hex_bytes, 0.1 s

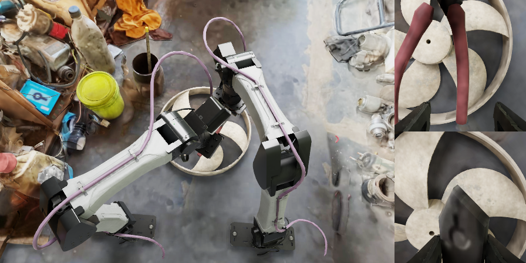R 115 741 386, 7 100 6, 77 -1 -64, 32. L 37 684 263, 28 90 34, 79 -1 -62, 49. Camera 898, 1 92 38, 100 -1 0

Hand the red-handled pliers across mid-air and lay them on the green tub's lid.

800800800800800800FFF800800800800800800720
